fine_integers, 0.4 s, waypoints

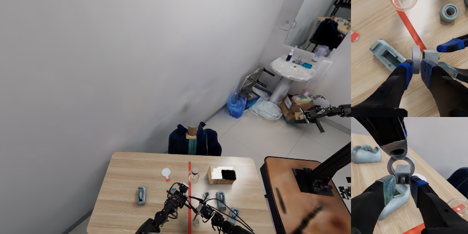R 283 11 169, 54 84 1, 80 -51 31, 17. L 292 46 189, 52 -31 -80, -52 -86 0, 9. Camera -69 66 1278, 68 4 -73, 6 -100 -1
28292,1128,16868,-15230,-11864,-18280,1659,29156,4585,18926,27261,-7572,9146,946

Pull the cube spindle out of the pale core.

28625,-4350,18237,-14724,-12413,-20313,280,28977,4722,18507,27236,-7310,8711,0
